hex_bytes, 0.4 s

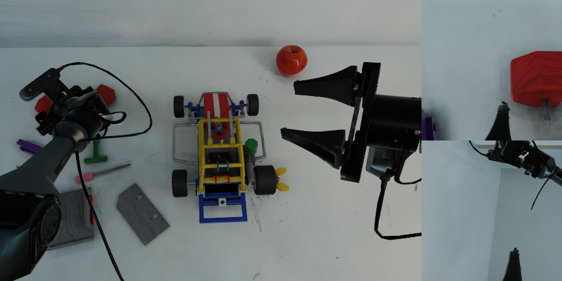R 106 334 250, -89 29 36, -33 15 -93, 60. L -355 637 485, -63 60 49, 61 0 79, 65. Camera 684, 0 85 53, 100 0 0

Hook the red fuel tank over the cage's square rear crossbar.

8008008008008008006947FB80D8E17F87F08185A1
